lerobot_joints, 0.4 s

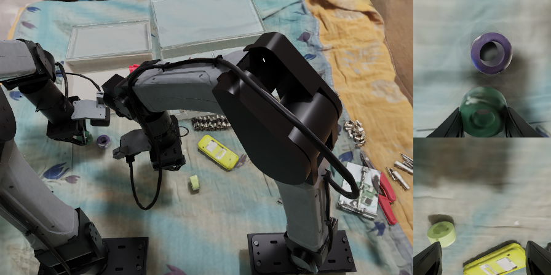R joints 53 115 80 -60 5 -47, 220 59 69, 2 -11 -99, 98 18 0, 67. L joints 18 106 63 -51 5 98, 288 290 54, -4 -10 -99, -98 -18 5, 34. Camera -61 -4 638, 50 -3 -87, -3 -100 2
{"right_j1.pos": 52.7, "right_j2.pos": 115.3, "right_j3.pos": 80.0, "right_j4.pos": -59.5, "right_j5.pos": 4.6, "right_j6.pos": -47.0, "right_grip.pos": 68, "left_j1.pos": 17.9, "left_j2.pos": 105.8, "left_j3.pos": 63.5, "left_j4.pos": -51.2, "left_j5.pos": 4.8, "left_j6.pos": 98.0, "left_grip.pos": 35}

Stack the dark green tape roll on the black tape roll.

{"right_j1.pos": 60.3, "right_j2.pos": 112.9, "right_j3.pos": 75.0, "right_j4.pos": -63.8, "right_j5.pos": 12.1, "right_j6.pos": -44.5, "right_grip.pos": 69, "left_j1.pos": 7.1, "left_j2.pos": 102.0, "left_j3.pos": 66.2, "left_j4.pos": -55.6, "left_j5.pos": 4.2, "left_j6.pos": 95.3, "left_grip.pos": 0}
